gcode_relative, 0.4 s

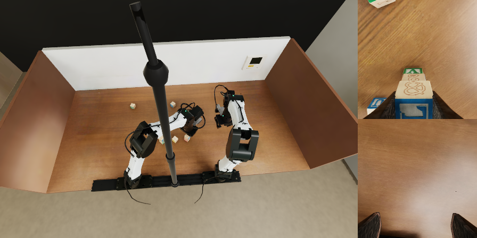R 265 -292 159, -2 0 -100, 15 -99 0, 61. L 268 -93 99, 14 -14 -98, -69 -72 0, 30. Camera -171 0 995, 52 -3 -86, -7 -100 0

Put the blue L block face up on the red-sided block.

T1 G91 G1 X0.0 Y0.0 Z0.0 A0.0 B0.0 C0.0 S62.0
T2 G91 G1 X0.2 Y-0.2 Z0.0 A0.3 B-0.2 C0.0 S20.0
